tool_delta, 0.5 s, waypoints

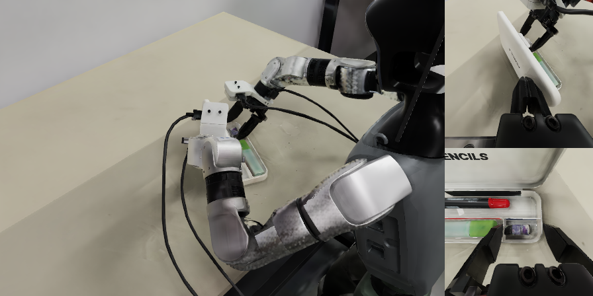R 31 656 833, -59 78 -21, -32 1 95, 63. L -6 593 688, 11 63 77, 99 -1 -14, 0. Camera 677, 0 65 76, 100 0 0

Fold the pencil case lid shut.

R494503499499498501459 L509547520499501501500
